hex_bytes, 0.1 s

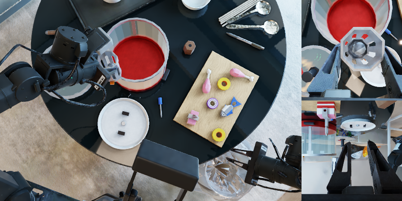R 239 819 -31, -70 67 26, -34 1 -94, 22. L -113 681 211, 46 79 41, 68 -2 -73, 50. Camera 960, 0 99 16, 100 0 0

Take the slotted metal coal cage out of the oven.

7FC8058027FE7F8803C7579581E7D181B7E97E2C2D
